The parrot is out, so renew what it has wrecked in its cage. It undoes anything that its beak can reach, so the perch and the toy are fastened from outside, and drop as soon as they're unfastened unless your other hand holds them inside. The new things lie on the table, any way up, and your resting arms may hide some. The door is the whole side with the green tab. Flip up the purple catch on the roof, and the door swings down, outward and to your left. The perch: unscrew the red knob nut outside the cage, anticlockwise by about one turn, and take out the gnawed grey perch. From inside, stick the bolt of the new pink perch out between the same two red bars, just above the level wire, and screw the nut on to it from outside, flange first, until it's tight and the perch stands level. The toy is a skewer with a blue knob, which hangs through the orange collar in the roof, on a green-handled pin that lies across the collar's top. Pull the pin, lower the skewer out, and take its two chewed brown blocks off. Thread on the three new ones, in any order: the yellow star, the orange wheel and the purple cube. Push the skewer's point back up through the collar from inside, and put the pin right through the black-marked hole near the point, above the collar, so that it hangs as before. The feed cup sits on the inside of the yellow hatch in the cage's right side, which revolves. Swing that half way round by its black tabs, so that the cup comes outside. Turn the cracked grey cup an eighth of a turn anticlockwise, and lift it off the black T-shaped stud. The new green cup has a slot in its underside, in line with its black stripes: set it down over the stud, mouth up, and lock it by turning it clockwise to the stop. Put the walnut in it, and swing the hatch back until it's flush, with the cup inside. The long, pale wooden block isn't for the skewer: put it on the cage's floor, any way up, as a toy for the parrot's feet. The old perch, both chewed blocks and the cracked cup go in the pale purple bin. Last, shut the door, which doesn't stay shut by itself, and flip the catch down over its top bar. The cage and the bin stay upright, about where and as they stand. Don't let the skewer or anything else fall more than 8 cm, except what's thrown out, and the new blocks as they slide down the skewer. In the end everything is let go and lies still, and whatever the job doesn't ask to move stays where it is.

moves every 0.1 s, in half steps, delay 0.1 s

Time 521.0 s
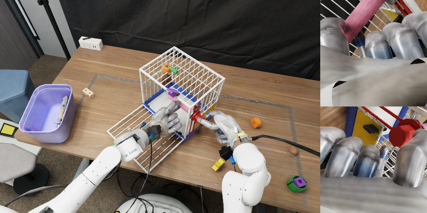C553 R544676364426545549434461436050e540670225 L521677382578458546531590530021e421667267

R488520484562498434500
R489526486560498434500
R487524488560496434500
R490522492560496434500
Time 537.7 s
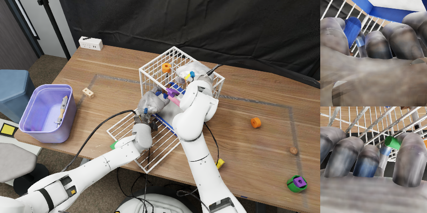C553 R522654398456581540426494433025e545659272 L509698410576541551444501583022e427661289

L497496505
L495498503
L495498503
L496500503
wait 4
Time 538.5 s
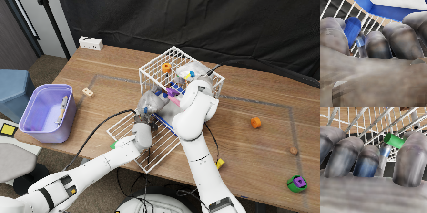C553 R522654398456580540426493433027e546659273 L508697410575541551444500583022e425661288

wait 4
R510484490 L484500483
R519468482 L468500466
R523446483 L447504444
R520426488506500499500 L434506430
R544438475512502498500 L427508423
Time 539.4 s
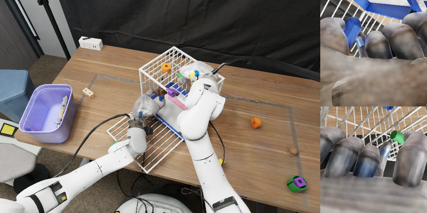C553 R526648394456581538426491433027e550659272 L500696401576540551444500583022e417662281

R571460457514504497500 L426508421e432502418
R591492438509506496500 L428506427498500502490e438498419
R598506431505508495500 L426506430499498504490
R594516431503508493500 L416498452501494516490
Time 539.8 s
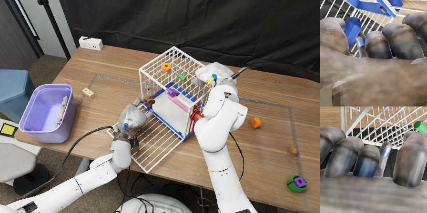C553 R542646383460580544424497436027e557662264 L486696388575541552443499582022e404661269

R587518437501508494500e527522425 L408488472506492527490
R587522437499510494507e521518426 L387474497509488541490
R590526434497512495507 L371468510510482549490e450470476
R599534428494512491508 L365462518510478549490e461474478
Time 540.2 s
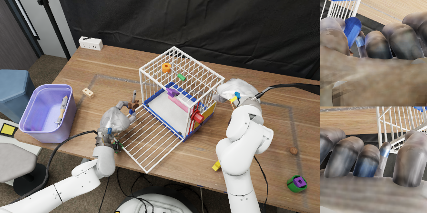C553 R560653371465583544420497441033e564666248 L465691386556556561440478576022e393655264

R605540423492514489506 L364464516505476546490
R608544420490516490507 L364464514503474542490
R606546419488514490505 L366458512502474538490
R608548418487514488507 L372460504501474533490
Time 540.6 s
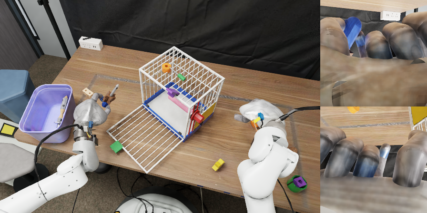C553 R580664355474588539414497448041e571666232 L437684389525567570436457564022e386650262

R608548420487516488506 L378462501502474528490e482484483
R606550419485516489507 L384468493501476522490e489490476
R604552419483516489505 L387478487499476516490
R604554421483516489506 L392482482501476514490
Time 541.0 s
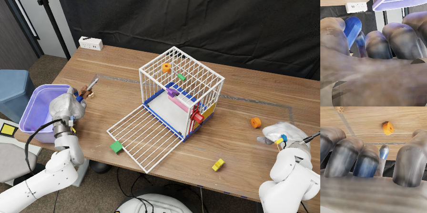C553 R601675339483594530409497458049e575663217 L414678389501569573434446552022e382647259

R602556422483514489505 L396480481503478514490
R600560422483514489500 L391480476504476511490
R600564422483514489500 L383482469507474513490
R592566430486512491500 L373486457507468515490e518520451
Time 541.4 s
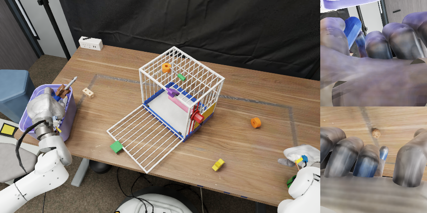C553 R620689323491598520405498468053e576659206 L393673385483565574432438539022e382646253

R583568438488510492500 L367490448509464514490e532532448
R557554458493506495500 L367498438511458512490
R537542474495504497500 L368496434512454516490
R517516492 L394494442510460518490
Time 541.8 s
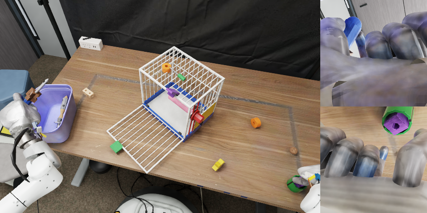C553 R633701314495599513404499473053e575657201 L367669374456555571433427515022e387651247

R504500501 L417496454508468517490e555540489
R497492507 L444512469492484530490e527520492
R497492507 L460536476476492542490
R497492507 L472538481467498550490
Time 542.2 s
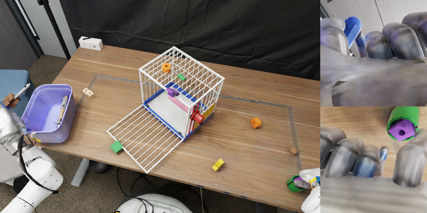C553 R634702313495599513404499474053e575657201 L355670367436544562450414509022e391655246

R499492504 L477528486466500552490
R499496504 L489502494466500554490e471476510
L500478502465500556490e485486497
L502476500463498557490
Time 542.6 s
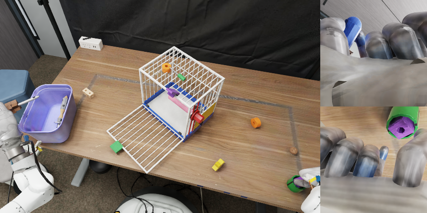C553 R634701314496599514404500473053e575657201 L354669367422529555485406529022e385650248

L497476495460496562490
L511474504459498566490
L523476512459498568490
L533478520459498568490e474466475
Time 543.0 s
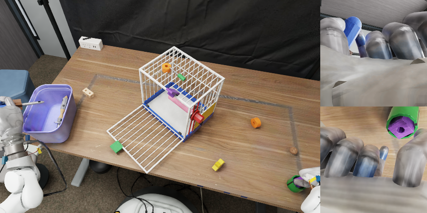C553 R634701314496599514404500473053e575657201 L358664369414509550521417551022e379643247

L528476519462496565490e475464468
L508480509474494544490
L510484508484498530490
L509490504493500514490
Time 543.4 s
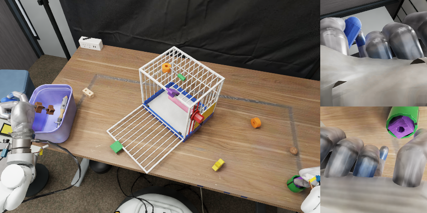C553 R634701314496599514404500473053e575658201 L363661372414487549547442567022e375637244

L502494500
hold
hold
hold
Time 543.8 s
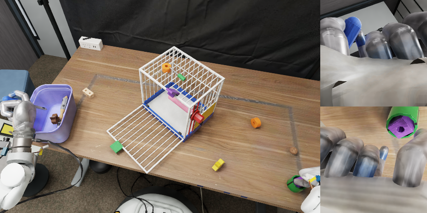C553 R634701314496599514404500473053e575658201 L364660372414487549548443567022e374635244

hold
hold
hold
hold
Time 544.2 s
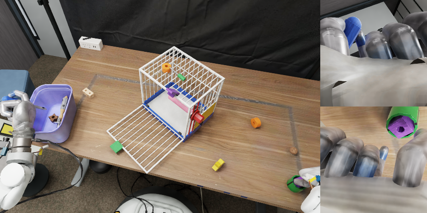C553 R634701314496599514404500473053e575658201 L364660372414487549547443567022e374636244

R502518502500496500492 L491504496506500491490
R505534503500494500492 L482510492512500479490
R505540497498496500493 L470522482522500461490
R505534495 L462526475532500446490
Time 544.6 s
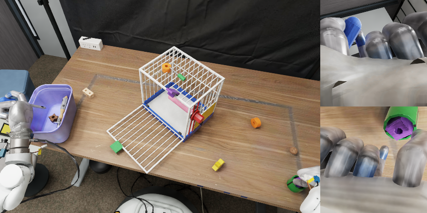C553 R634705315496599514405500470045e574658201 L359661370413497549537430561022e376639245

R501528496 L464528475535500442490
R499526496 L474528481535500444490e552556493
R498516498 L492532489537502441490e572570481
R500506498 L496538489541498434490
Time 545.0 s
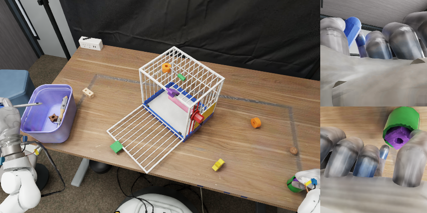C553 R635709315496599514405501470044e574658201 L352669366417522551501409542022e385649244

R497506496498500500469 L501530494537498441490
R497506496498500500469 L502522498533498450490
R499506496498500500486 L522506489517506462490e547522460
R499504496498500502486 L547496482504512469490e520498439
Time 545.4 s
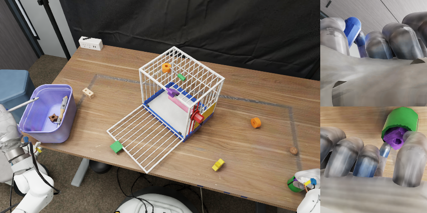C553 R634709315497599514405501470027e574658201 L354674366429540558468408524022e396657239

R500504498498500502486 L570498475498518470490
R500504498 L591502477498522470490
R500504498 L604506480498524472490
R500504498 L610510481496524472490
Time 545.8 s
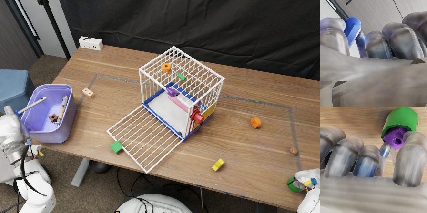C553 R635709315496599514405500470027e574658201 L370673362447553566453417530022e398655228

R500498498 L614512480496522472490
R500490498 L617512482496522472490
R500480498 L615514484496522472490
R500472500 L613514485496522472490
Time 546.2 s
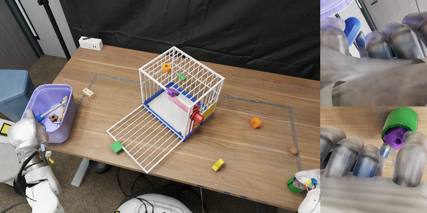C553 R634709314495599512405498470027e574658201 L392675359469563571444427540022e399652221

R503466504 L609514485497522474490
R503464505 L605512486495520475490
R505474505 L605512486495520475490
R505484505 L610512487497520474490
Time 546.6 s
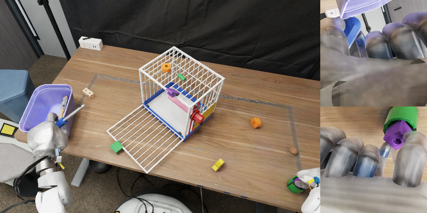C553 R634705314495599512405499470027e575657201 L413677357492569572438440551022e401651216

R503490504 L621514485496522472490
R503490504 L634514484495526468490
R503490504 L640514485495526468490
R502492502 L638514486495526468490
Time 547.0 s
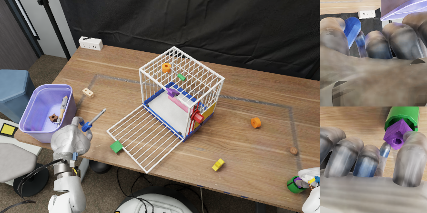C553 R634704314495599513405499470027e575657201 L439681354518570569437455563022e404652215

R500496502 L640512485495526468490
L638510486495526468490
L640512485495526468490
L638512488496526470490
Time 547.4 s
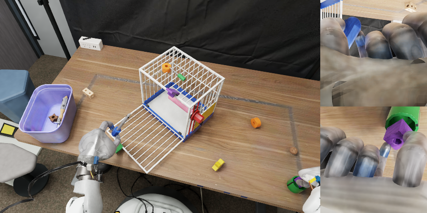C553 R634703314495599513405499470027e575657201 L466684351546566560442472576022e407655217

L640512487493524469490
L640512487493524469490
L642510487493526469490
L640510487494526471490
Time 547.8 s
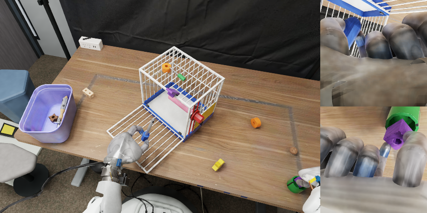C553 R634703314495599513405499470027e575657201 L494687348569556546452488587022e413659222

L631508489494524473490
L622506489494524473490
L593504493496518480490
L567502496498512488490
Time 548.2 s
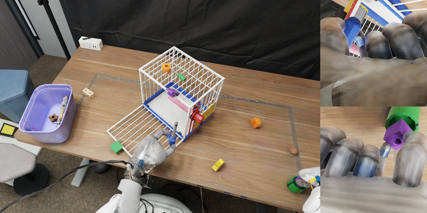C553 R634703314495599513405500470027e575657201 L517689345584544532465500594022e419664228

L535498499499506494490
L515498501
L504498501
L504498499
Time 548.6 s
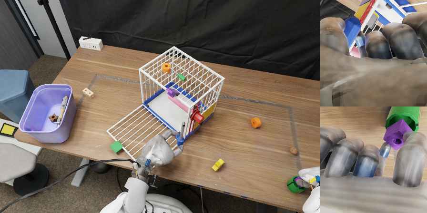C553 R634703315495599513405500470027e575657201 L521689345586542529467501595022e421665231

L504498499
L504498499
L504498499
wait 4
R492492502502498500490
R482484504502494500490
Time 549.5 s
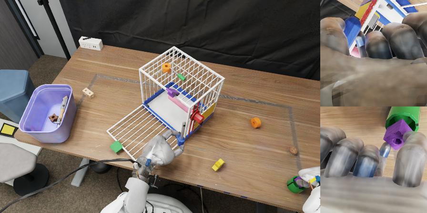C553 R634703315496599513405500469027e575657200 L521689345586542529468501595022e421665231

R458488507502486500490
R438496509502478500490
R426510509500476500490
R422520510500476500490
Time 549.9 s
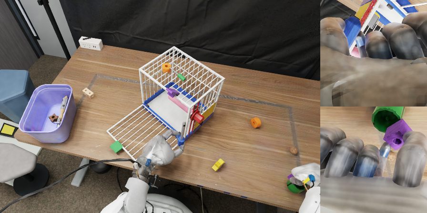C553 R624701317495599514410501457027e574656196 L521689345586542529468501595021e421665231

R434538508500480500490
R448552505500484500490
R467554499498490502490
R479548496498494502490
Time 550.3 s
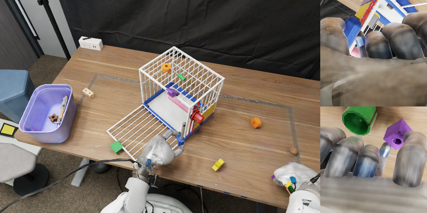C553 R613708319493599515415502447027e572655193 L521689345586542529468501595021e421665231

R491536498
R495530497
R498518498500500500525
R498508500500500500525
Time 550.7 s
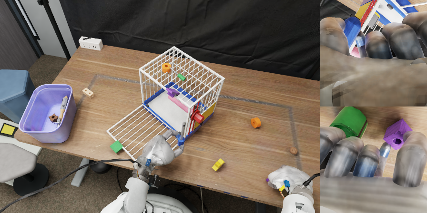C553 R612714319493599515416502446033e571655193 L521689345586542529468501595021e421665231

R498504500500500500515
hold
hold
hold
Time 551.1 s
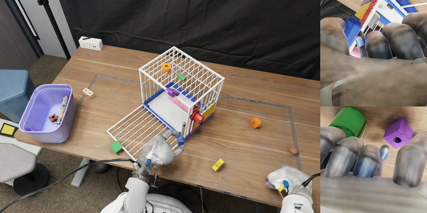C553 R612714319493599515416502446047e570655193 L521689345586542529468501595021e421665231

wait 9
R502510500503500505500
R504520499508500509500
R512524498510502508500
R509528494510502508500
R507518494505502505461
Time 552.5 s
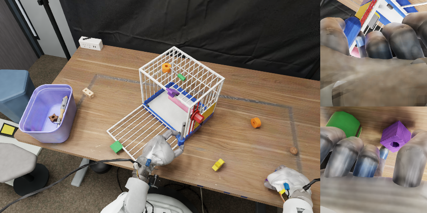C553 R612718320487597522416501446047e569656192 L521689345586542529468501595021e421665231

R507510492500502502461
R504500497500500500483
R504500497498500500483
R502500498498500500483
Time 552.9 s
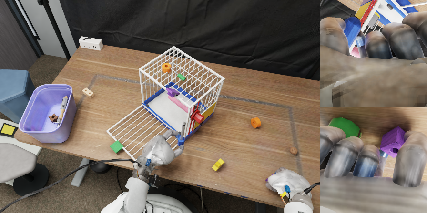C553 R613719319486596522416500446029e568656192 L521689345586542529468501595021e421665231

hold
hold
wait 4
R500478500
R500456500
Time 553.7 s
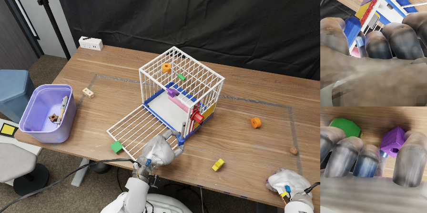C553 R613718319485597521415499447029e569655192 L521689345586542529468501595021e421665231

R482428510502492498490
R462414516502484500490
R432402528502474502490
R417398534502466500490
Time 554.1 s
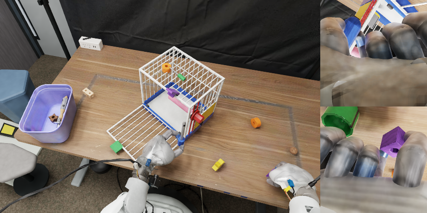C553 R605703321482596519421498439029e573653191 L521689345586542529468501595021e421665231

R404400538502462500490
R402404539502462500490
R398406542502462500490
R398406542504462497490
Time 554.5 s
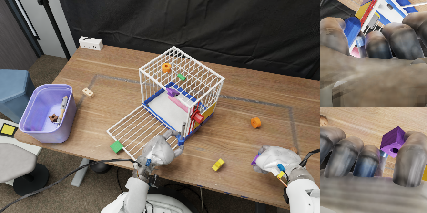C553 R585685328476596513440496420029e581651196 L521689345586542529468501595021e421665231

R396408542504462499490
R392412541504460499490
R392412541506460499490
R390412539506460499490
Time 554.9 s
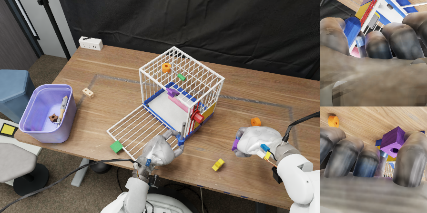C553 R563669335473596507464497407029e591650211 L521689345586542529468501595021e421665231

R387414538506460499490
R387414538506460499490e554466613
R394424532506462499490e551454610
R408436529506466499490
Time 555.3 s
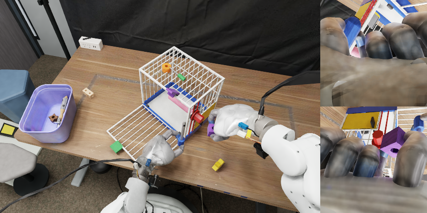C553 R540653341472596501492499400029e599646231 L521689345586542529468501595021e421665231

R417452525504472499490
R427464521502474498490e518464584
R440484517500478498490e515464564
R455498518499484496490
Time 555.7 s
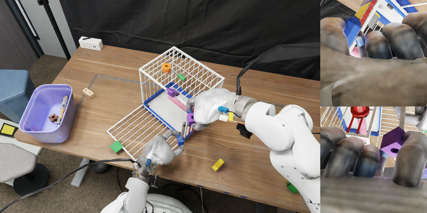C553 R526646344472596497510499400029e603640246 L521689345586542529468501595021e421665231

R471504508500490498490
R488500502
hold
R498498502
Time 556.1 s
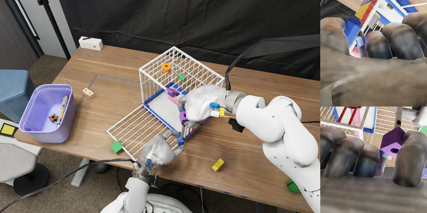C553 R523647345473596495514498401029e603638251 L521689345586542529468501595021e421665231

hold
R498498502
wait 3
R500510502
R500518502
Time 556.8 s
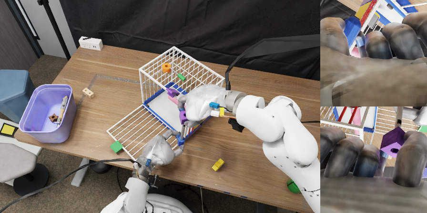C553 R522647346473596496514500401029e603638251 L521689345586542529468501595021e421665231

R500524500
R500524498e511488492
R499526496e512486489
R501528496
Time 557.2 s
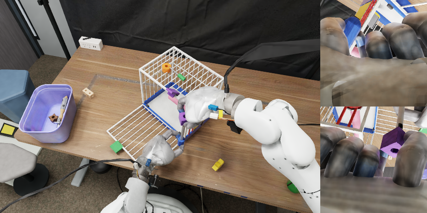C553 R523651346473596496514500401029e604638249 L521689345586542529468501595021e421665231

R499532496
R500536498
R502536498
R501534496
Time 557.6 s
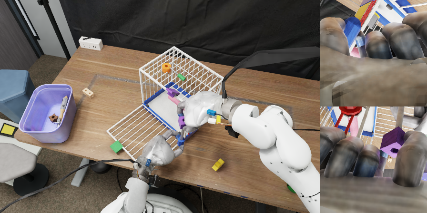C553 R522656346473596496514500401029e604638246 L521690345586542529468501595021e421665231

R501520496
R500510498
hold
hold
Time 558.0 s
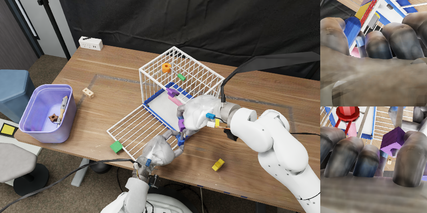C553 R522659346473596495514499401029e604639245 L521689345586542529468501595021e421665231

hold
hold
R500500500500500498521
R500500500500500498521
R500500498498500500514
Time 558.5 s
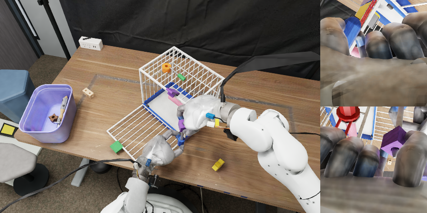C553 R522659346474596495514499401044e604639245 L521689345586542529468501595021e421665231

hold
hold
hold
hold
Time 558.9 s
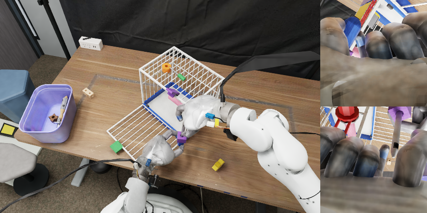C553 R522659345474596495514498401046e604638246 L521689345586542529468501595021e421665231

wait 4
R506480501
R511458502
R522446508502504500500
R530446508502508502500
R555482499496524509500
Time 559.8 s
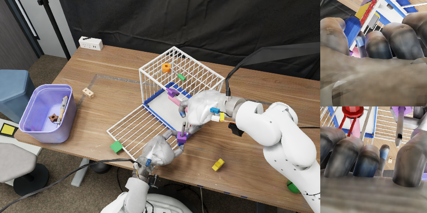C553 R526651346472596494512497401046e605637245 L521689345586542529468501595021e421665231

R573516489489536515500
R577556478481542516506
R573572477481542516506
R570594473479546519510
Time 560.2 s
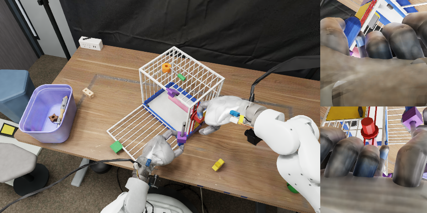C553 R541658344461592494485487402050e604639233 L521689345586542529468501595021e421665231

R572608471476550521508
R570618465476550523511
R571620467478550523509
R566622466478550521508
